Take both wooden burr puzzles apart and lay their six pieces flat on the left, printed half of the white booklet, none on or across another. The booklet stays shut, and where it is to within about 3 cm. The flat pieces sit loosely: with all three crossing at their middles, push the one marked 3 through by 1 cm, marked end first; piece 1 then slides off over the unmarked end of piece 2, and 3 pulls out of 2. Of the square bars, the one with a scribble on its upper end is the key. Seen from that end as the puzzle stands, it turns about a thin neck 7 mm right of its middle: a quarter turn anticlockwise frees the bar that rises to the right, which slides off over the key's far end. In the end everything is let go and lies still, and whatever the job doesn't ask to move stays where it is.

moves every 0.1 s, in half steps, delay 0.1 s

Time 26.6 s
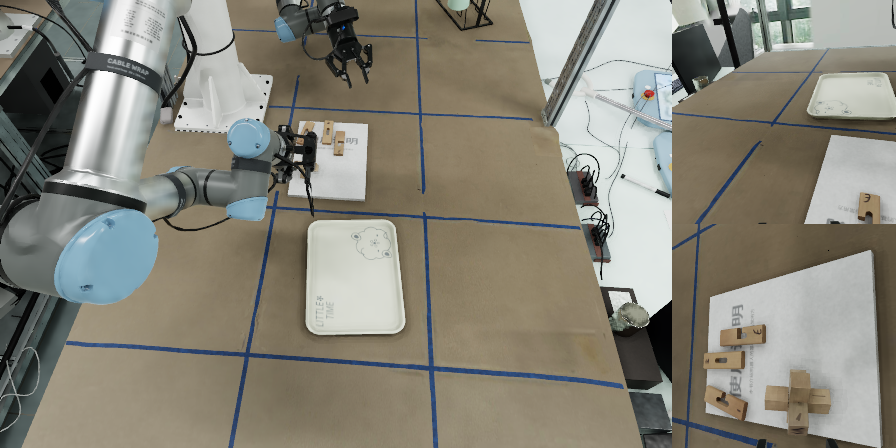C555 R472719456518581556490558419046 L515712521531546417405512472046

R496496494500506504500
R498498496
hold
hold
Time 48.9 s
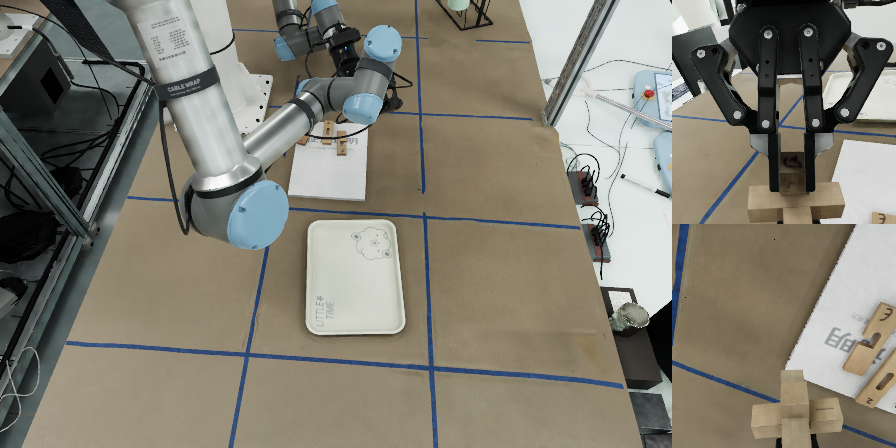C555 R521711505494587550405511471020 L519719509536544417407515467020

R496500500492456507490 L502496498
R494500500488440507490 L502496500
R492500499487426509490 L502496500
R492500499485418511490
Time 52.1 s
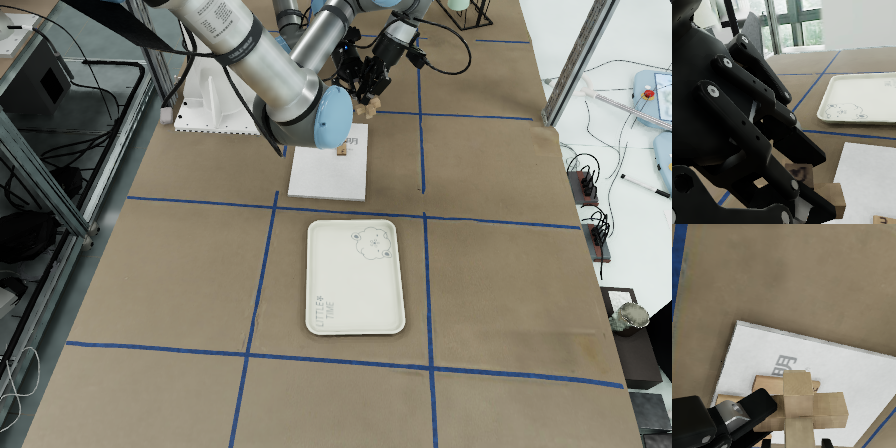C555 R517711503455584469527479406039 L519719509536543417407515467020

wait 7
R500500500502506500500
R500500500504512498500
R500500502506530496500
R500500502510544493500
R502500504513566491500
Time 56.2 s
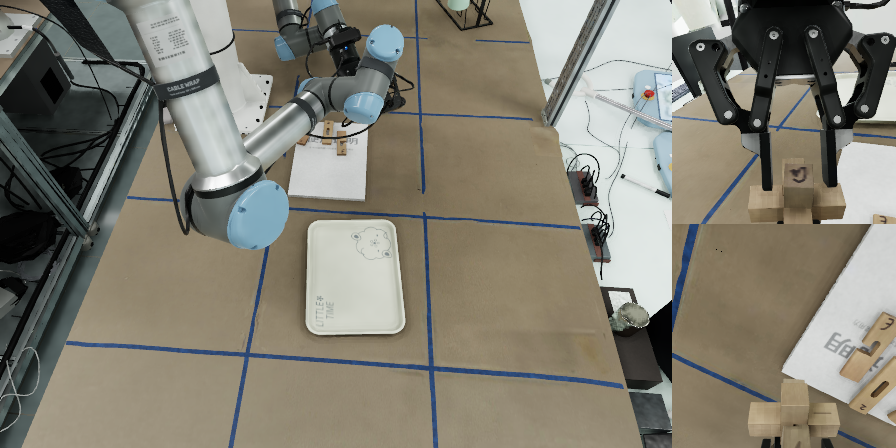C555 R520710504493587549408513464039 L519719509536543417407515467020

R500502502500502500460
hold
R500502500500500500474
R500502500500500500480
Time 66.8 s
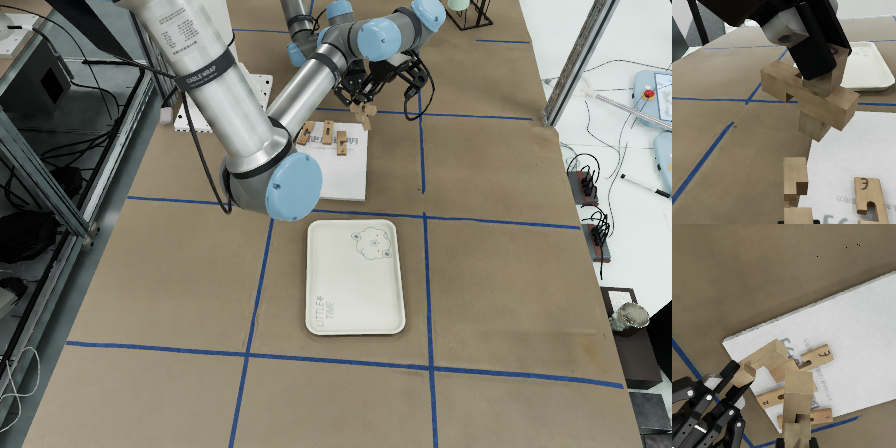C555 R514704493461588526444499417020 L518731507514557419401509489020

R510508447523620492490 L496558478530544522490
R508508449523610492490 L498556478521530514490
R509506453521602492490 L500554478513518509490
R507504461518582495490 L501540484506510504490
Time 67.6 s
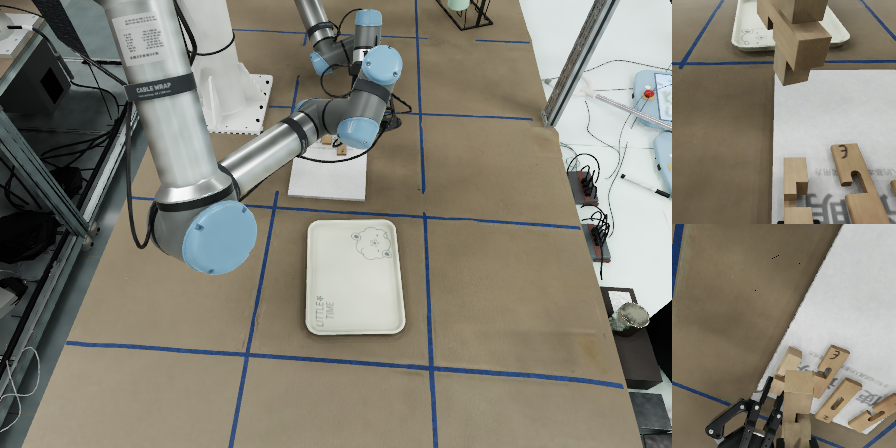C555 R516706484493584553405511470020 L517741503494568427400500509020

L502504500500500500511
L502502500500500500505
hold
hold
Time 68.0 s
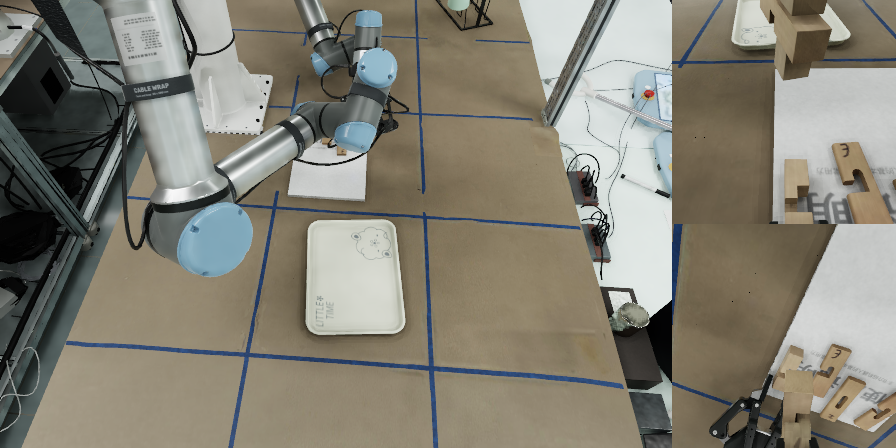C555 R516705484494584554405512472020 L517741503494568427400500509031

hold
L500488504500500500516
L501478508500500500516
L497440512496494498516
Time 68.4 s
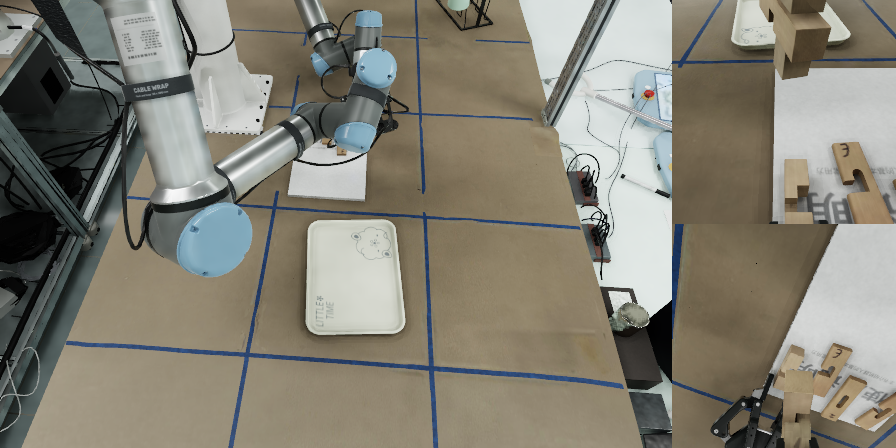C555 R516705484495584554405512473020 L517741503494568427400500509031

L497408518492486495515
L488374505481474489500
L481352491473462486500
L470348476469454484500
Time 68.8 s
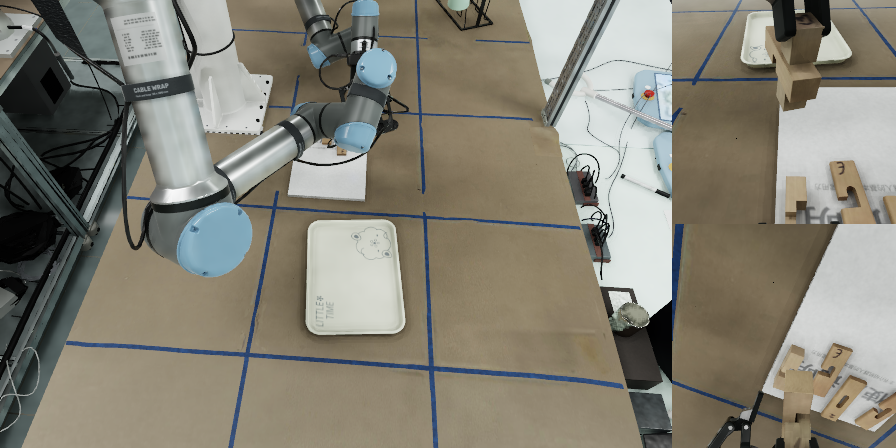C555 R516705484495584554405512473020 L517729504501564423400503502046

L465348466465450483500
L470372468469456484500
L474396474475462488500
L483430483483474491500
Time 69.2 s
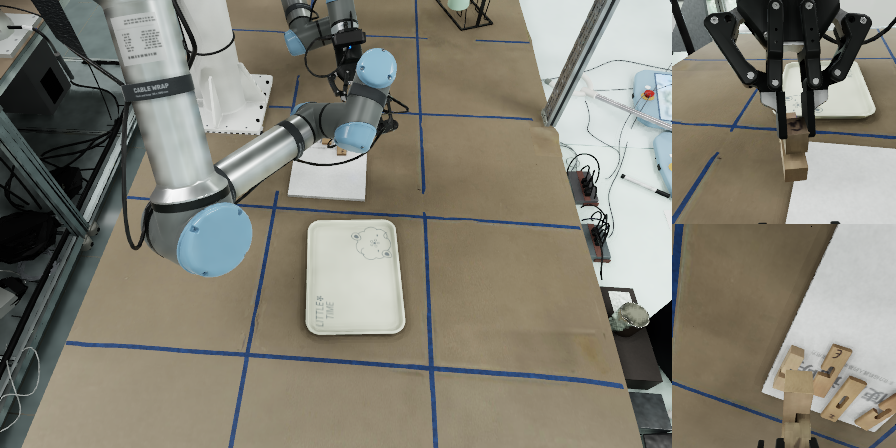C555 R516705484495584554405512473020 L513714500518554417402509484046

L489458491490484495500
L494478496494492498500
L496490498
L496496500
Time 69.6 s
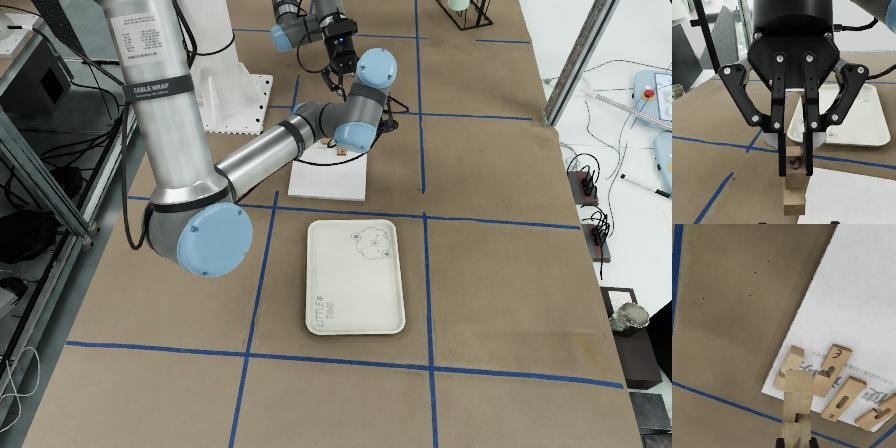C555 R516705484495584554405512473020 L512707498527548416404510475046

hold
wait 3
L503508492
L506514479
L517528455502500502500
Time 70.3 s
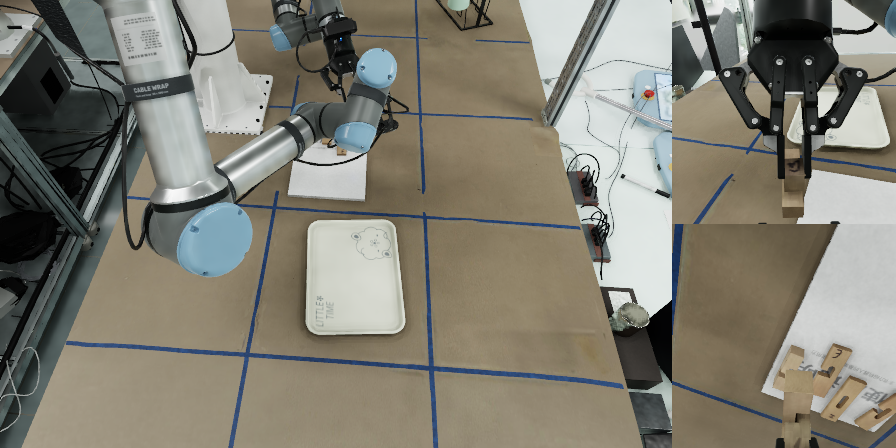C555 R516705484495584554405512473020 L512707498527548416404510475046

L525538428502500504500
L525538430
L523532438
L519520456
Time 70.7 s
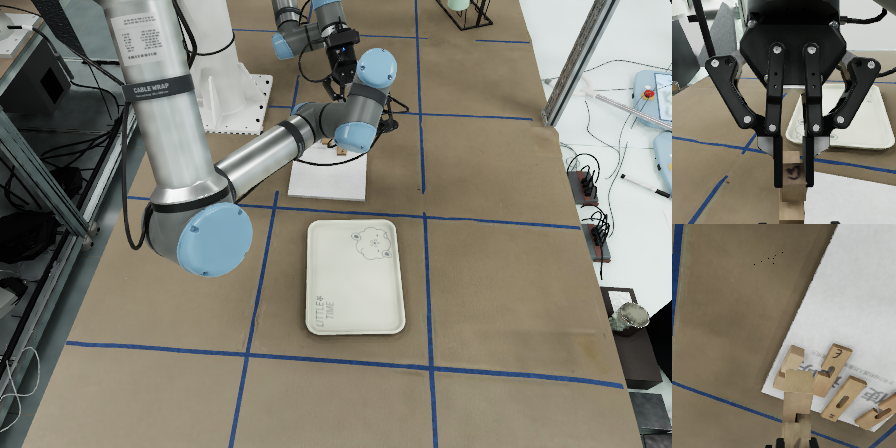C555 R516705484495584554405512473020 L513711491526549417404509475046

L514512473
L511506485500500500460
L507502491500500500460
L506500496500500500460
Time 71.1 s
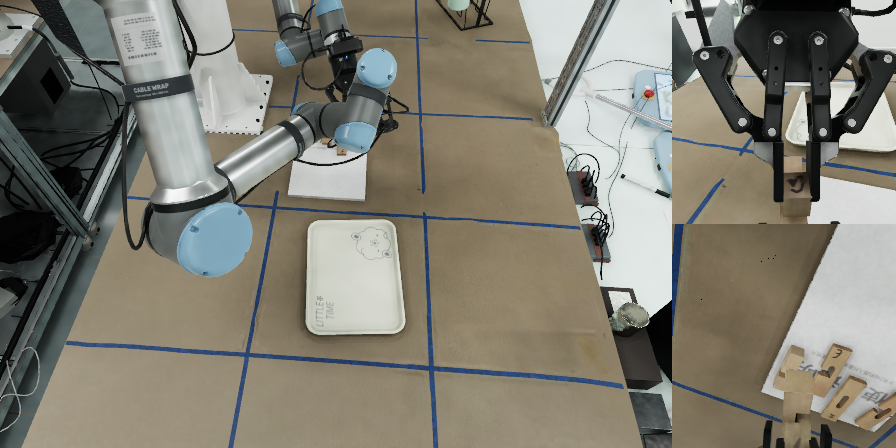C555 R516705484495584554405512473020 L515713487526549417403508475046

L506498496
L506498498500500500470
L506498498500500500481
L506498498500500500481
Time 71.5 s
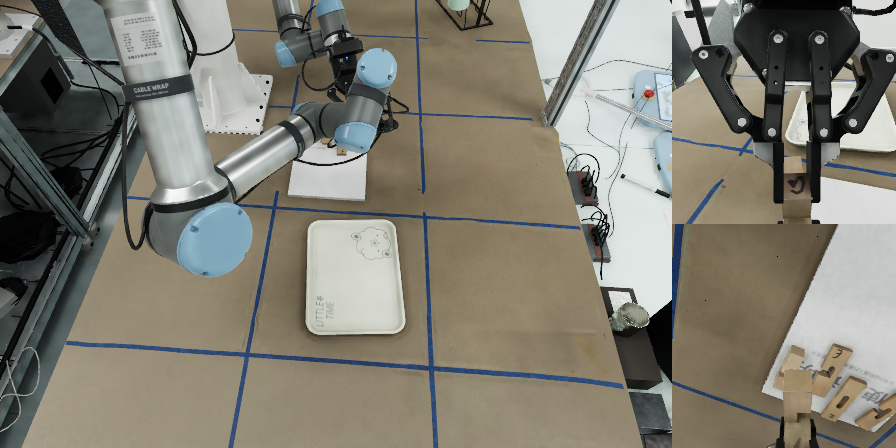C555 R516705484495584554405512473020 L515713487525549417403508475020

L506498498500500500481
L504498500
L504498500
R494500498 L510498499
R488500499 L514496501
R480502496 L526496504
R471502494 L537494507
R472504496500494498490 L532494524
R474506496500490494490 L525492538502502500490
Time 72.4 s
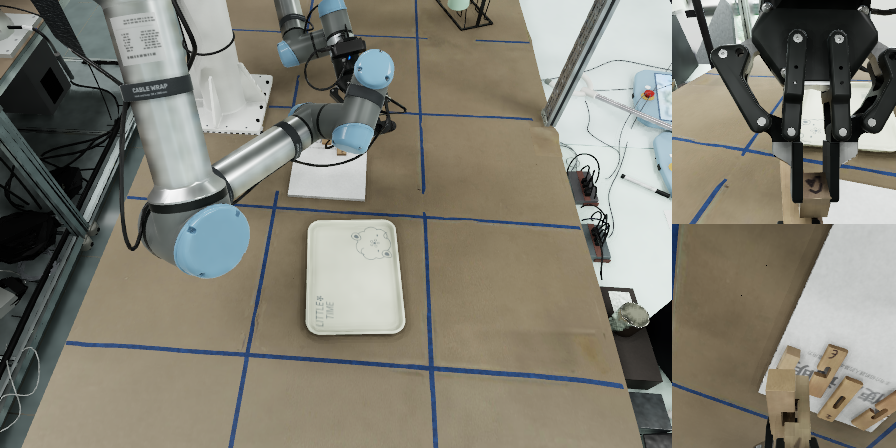C555 R514706483495584554405512473020 L517713488525549417403508475020

R476510498501478482490 L507504568506510504490
R476514500500466472490 L489520595512520505490
R470522500503448454490 L478550610519530509490
R466530501502432442490 L473576616523538510490
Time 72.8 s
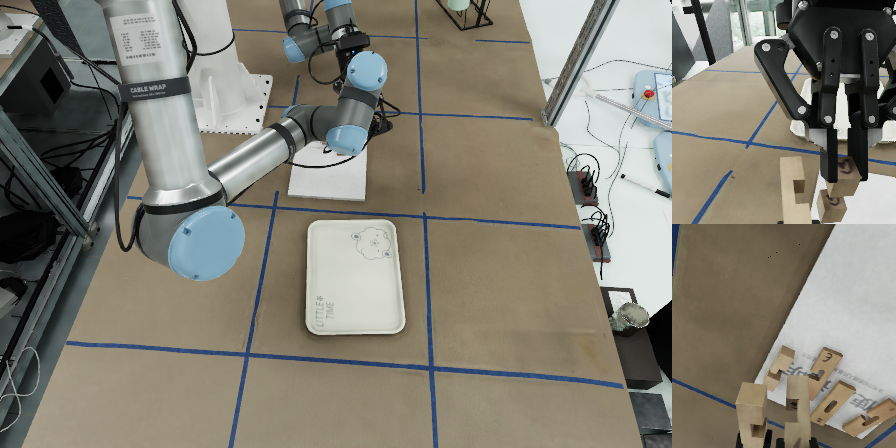C555 R511707483496584554409519463020 L517714496520552417402507481020

R456538501502412424490 L470598615527542512490
R450546500503396410490 L470612611529544514490
R442552500504380395490 L475618588525538512490
R438554501504370387490 L477620568521532510490
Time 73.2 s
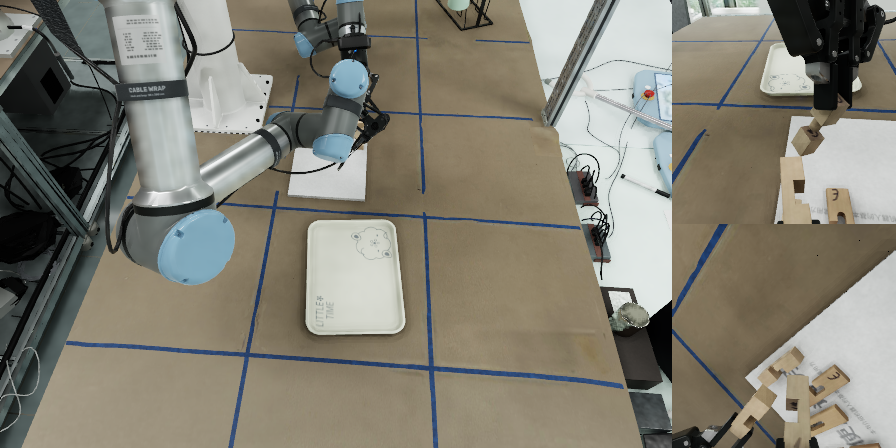C555 R506712483503584555440545435020 L513726509503562421400503499020

R434558501503364381490 L485602539515522507490
R434560501503360377490 L491586515510514505490
R432562499503358375490 L496558500506508504490
R432562499505358375490 L500538496
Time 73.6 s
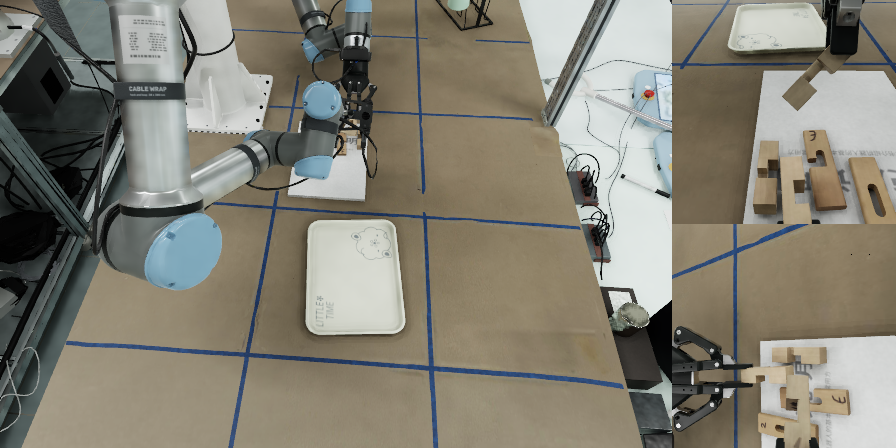C555 R500718484510580560501560420020 L511737513495566425400500507020

R432562499505362379490 L500522496502502500514
R434560499505366381490 L500514496500502500511
R440556498504378393490 L500508496500502500511
R444552500503390404490 L500506498500502500511
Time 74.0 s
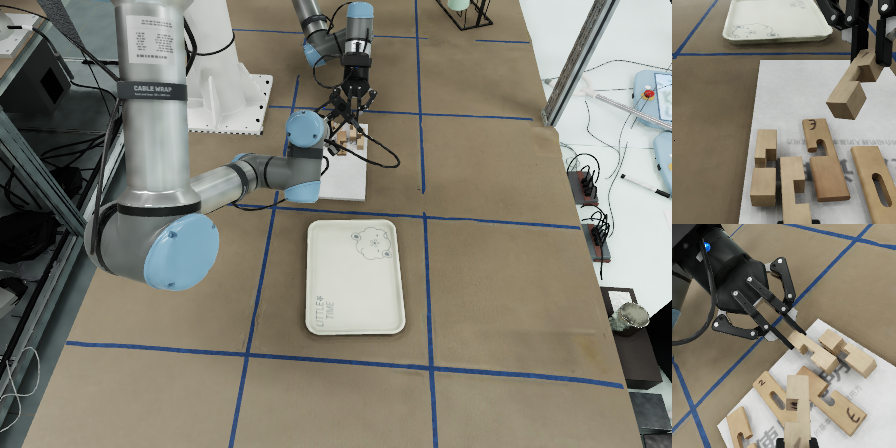C555 R491726484511572569576538448020 L511741513493567426400499508027

R454552503502410420490
R463554511503426434490
R473560518502446452490
R482566523502462468490
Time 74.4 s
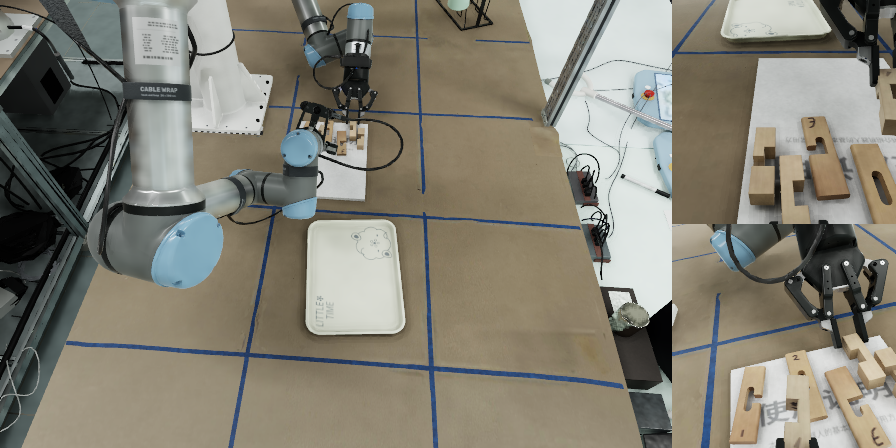C555 R486732484508568573598510481020 L511741513493567426400499509031

R488558523501476480490
R494550523501486490490
R495534516500494494490
R497522510
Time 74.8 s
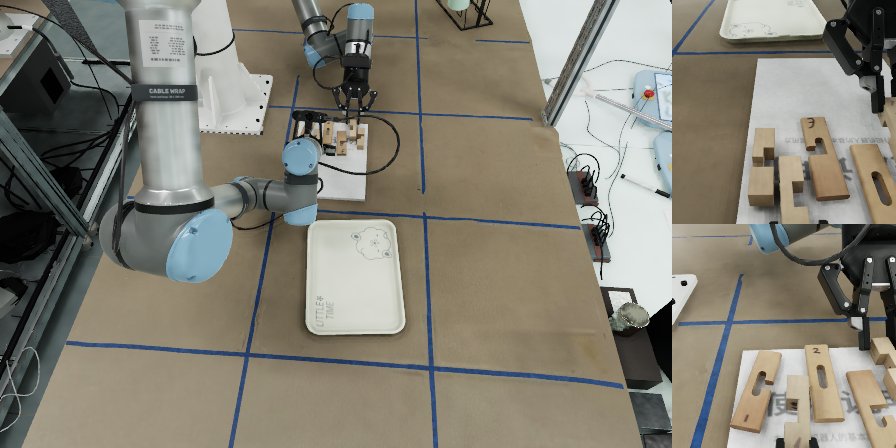C555 R484739487506567574600502490020 L511741513493567426400499509031

R498514506500498498514
R498508504500500500511
R498506502500500500511
R498504502500500500511
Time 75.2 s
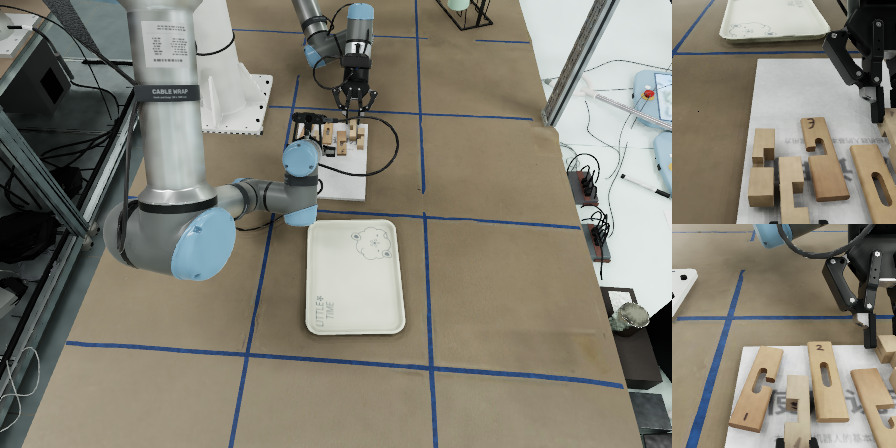C555 R484740488506567574600501491021 L511741513493567426400499509031

R498502502500500500507
hold
hold
hold
R500490496500500500540 L500488504500500500540
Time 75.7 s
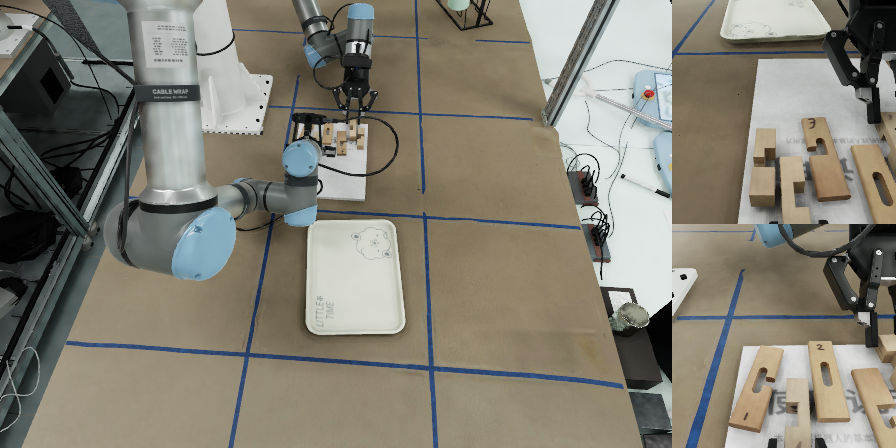C555 R484740488506567574600501491030 L511741513493567426400499509031

R499480490500500500540 L501478510500500500540
R498446468500500500540 L502446532500500500540
R496414446500500500540 L504418554500500500540
R494392420500500500540 L506396580500500500540
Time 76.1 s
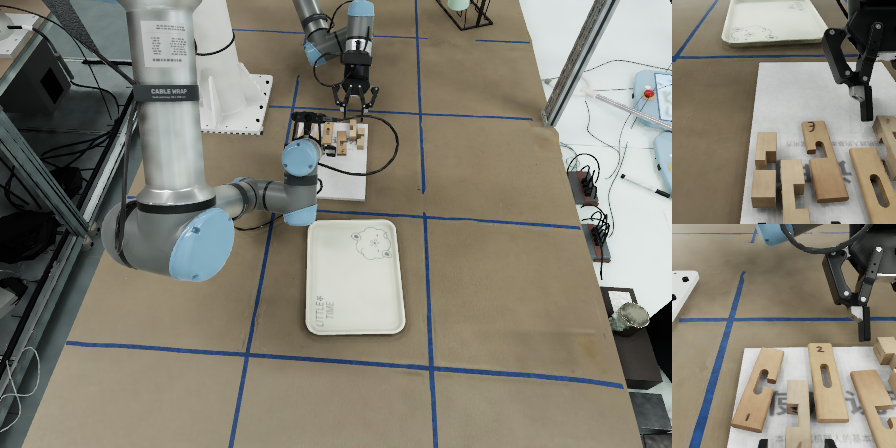C555 R484737486506567574600501491059 L512737515493567426400500509062

R493378402500500500528 L507382600500500500526
R490384398500500500517 L508388602500500500518
R491394402500500500517 L507396600500500500517
R492420422500500500506 L506422578
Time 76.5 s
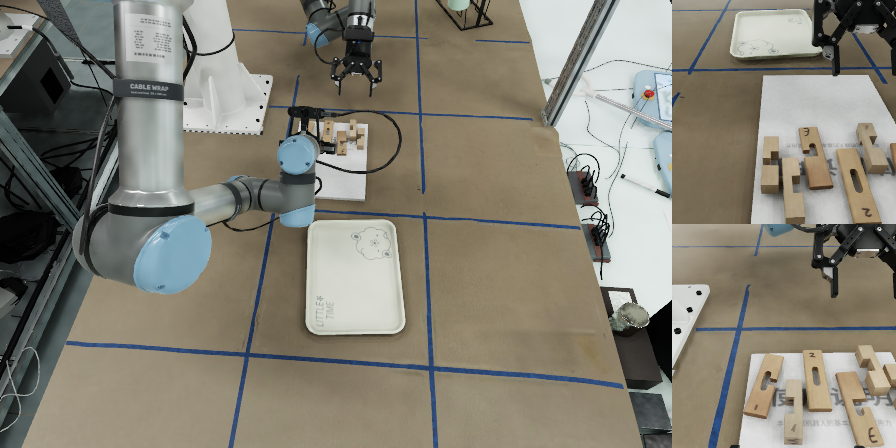C555 R483723474506567574600501491086 L513723526493566426400500509088

R494442442 L504444558
R497464464 L503466536
R499478480 L502482522
R499488490 L499492512
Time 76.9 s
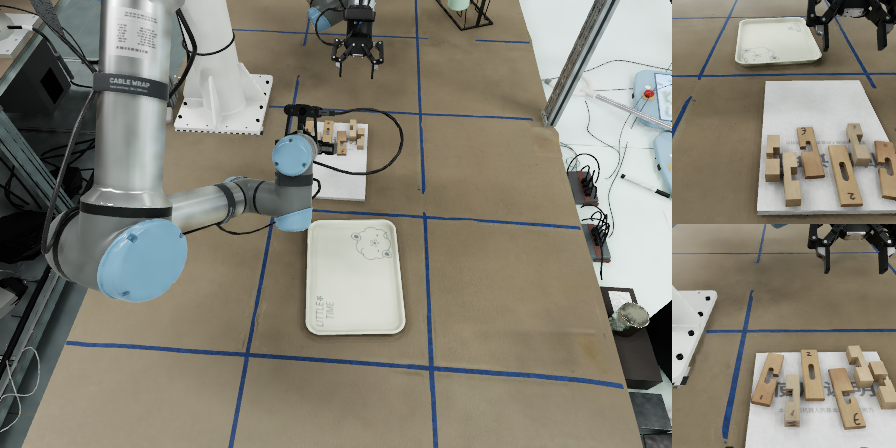C555 R483717468506567574600501491087 L513717532493566426400500509088

R500492494 L498496506
R500496498
hold
hold
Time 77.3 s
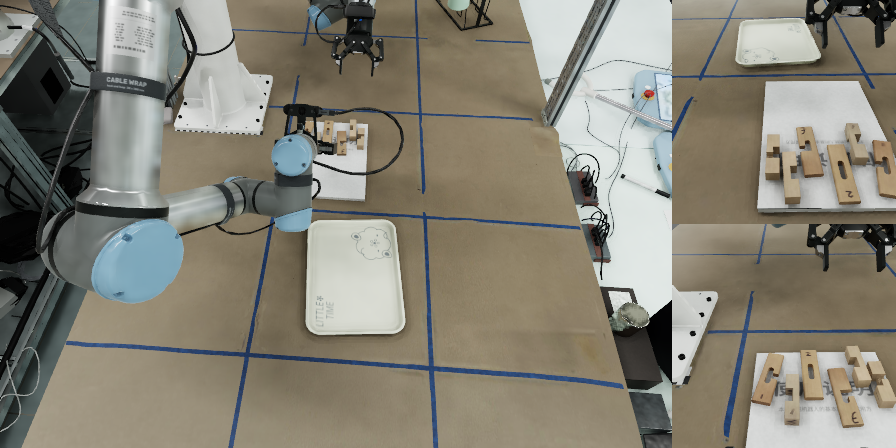C555 R483716468506567574600501491087 L513716533493566426400500509088

hold
hold
hold
hold
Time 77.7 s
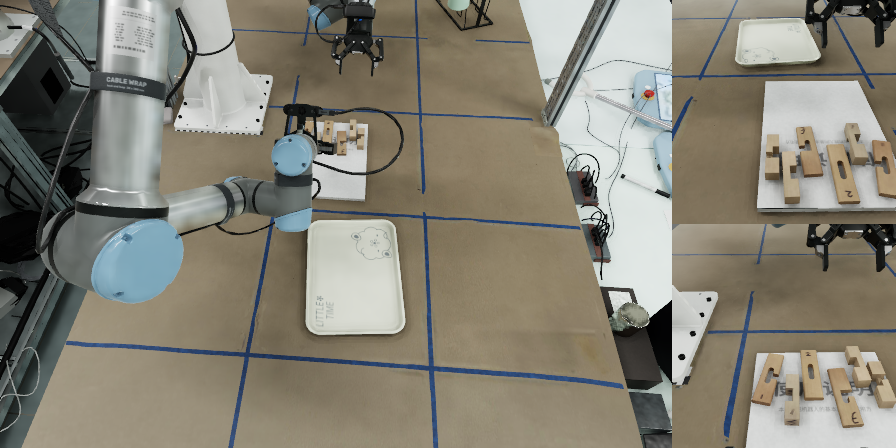C555 R483716468506567574600501491087 L513716533493566426400500509088

hold
hold
hold
hold
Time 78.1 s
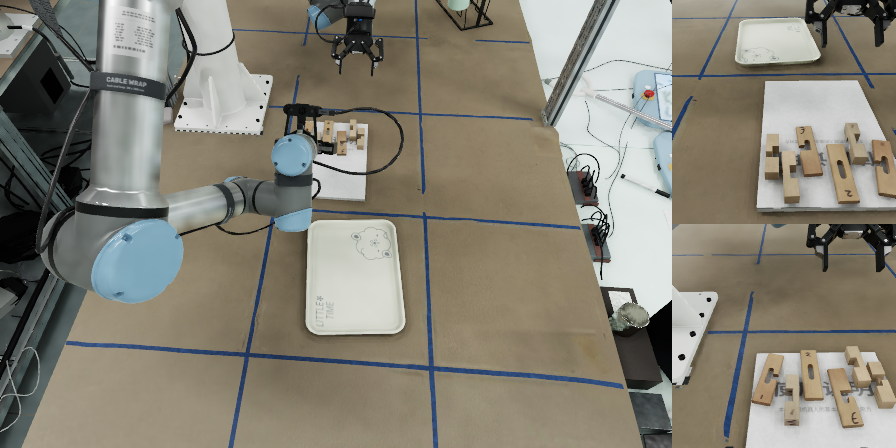C555 R483716468506567574600501491087 L513716533493566426400500509088

hold
hold
hold
hold
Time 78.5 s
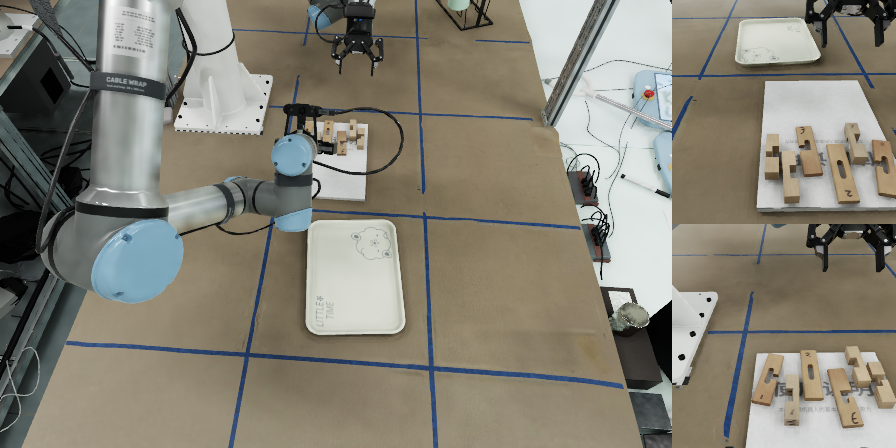C555 R483716468506567574600501491087 L513716533493566426400500509088

done
